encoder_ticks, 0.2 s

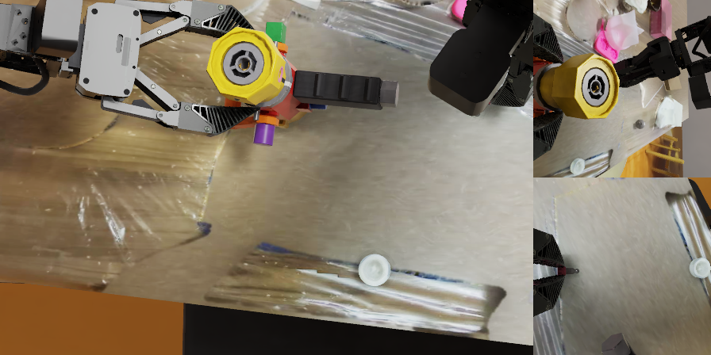R joints -84 -32 143 -76 -6 -24 32, 306 -203 17, -29 19 -94, 54 84 0, 10. L joints -72 41 -133 -85 49 -28 -18, 307 5 106, -8 -86 -51, -100 9 0, 57. Camera 146 -210 901, 8 25 -96, 2 -97 -25
1097,1683,3674,1185,1981,1779,2413,10,1223,2510,533,1077,2606,1730,1842,57

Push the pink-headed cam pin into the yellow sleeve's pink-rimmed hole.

1097,1683,3674,1190,1980,1775,2413,0,1223,2510,533,1077,2606,1730,1842,16
